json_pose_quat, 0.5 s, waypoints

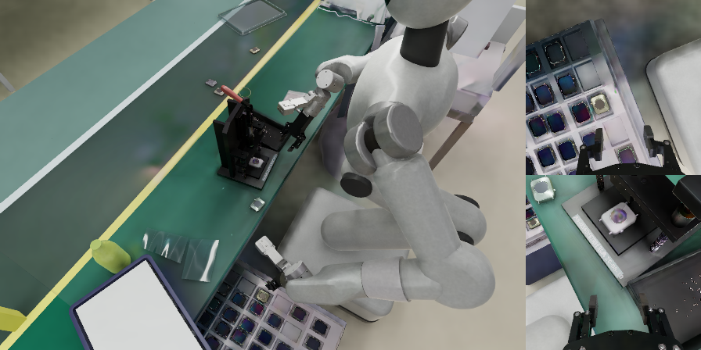R 281 20 396, 27 55 -79, 89 -45 0, 49. L 103 412 200, 34 -11 -93, -31 -95 0, 50. Camera 9 662 1231, 28 -48 -83, -86 -50 0
{"right": {"position": [0.281, 0.020, 0.396], "rotation": [0.170, -0.805, -0.498, -0.276], "gripper": 0.049}, "left": {"position": [0.103, 0.412, 0.200], "rotation": [0.028, 0.971, -0.155, 0.181], "gripper": 0.050}}

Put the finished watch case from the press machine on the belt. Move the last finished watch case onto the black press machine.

{"right": {"position": [0.267, 0.104, 0.396], "rotation": [0.193, -0.763, -0.558, -0.264], "gripper": 0.050}, "left": {"position": [0.093, 0.429, 0.140], "rotation": [0.016, 0.980, -0.088, 0.177]}}
